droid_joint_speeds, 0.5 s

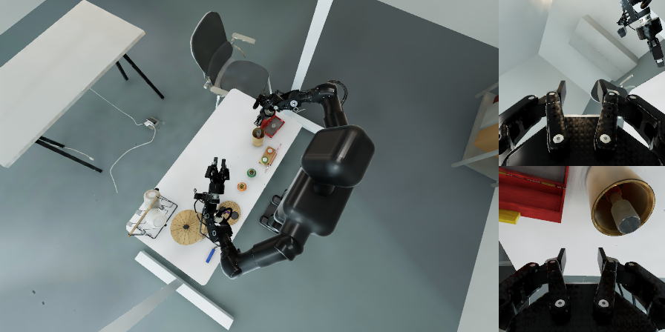R joints 70 -49 3 78 -62 38 -24, 448 -316 172, 40 7 -92, -11 99 3, 48. L joints -37 34 -36 -78 -11 -42 0, 434 68 377, 43 -88 20, -47 -41 -78, 48. Camera 147 261 1297, 16 -25 -95, -85 -53 0

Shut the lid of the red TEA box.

[-0.05, -0.14, -0.02, -0.13, 0.06, 0.03, 0.02, 0.45, 0.00, 0.00, 0.00, 0.00, 0.00, 0.00, 0.00, 0.45]
